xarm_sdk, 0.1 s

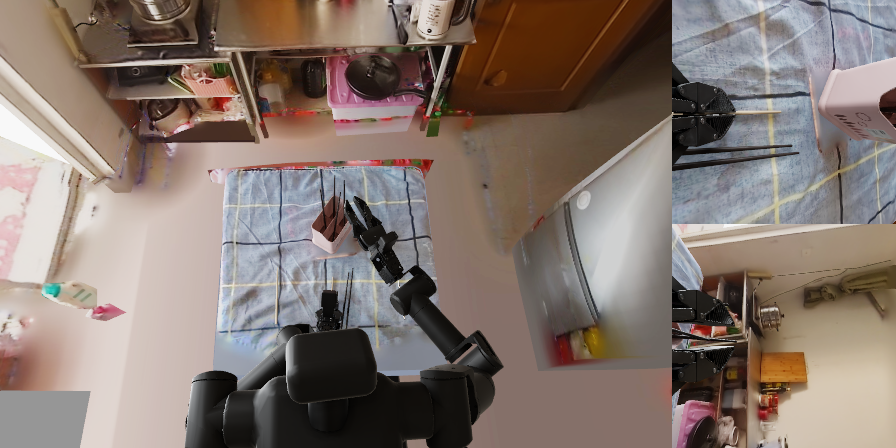R 587 -81 245, 89 45 7, 45 -88 -12, 25. L 324 -2 17, 64 -7 -77, -10 -99 0, 4. Camera 38 -23 1377, 39 0 -92, -3 -100 -1
right.set_servo_cartesian([586.8, -81.2, 245.1, -59.5, -81.9, -93.6])
right.set_gripper_position(196)
left.set_servo_cartesian([323.7, -2.1, 17.0, 179.8, -39.8, -5.7])
left.set_gripper_position(32)

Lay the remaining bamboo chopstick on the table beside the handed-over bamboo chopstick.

right.set_servo_cartesian([586.7, -81.0, 245.3, -59.2, -81.8, -93.9])
right.set_gripper_position(200)
left.set_servo_cartesian([324.2, -1.0, 35.6, 180.3, -39.8, -6.6])
left.set_gripper_position(0)
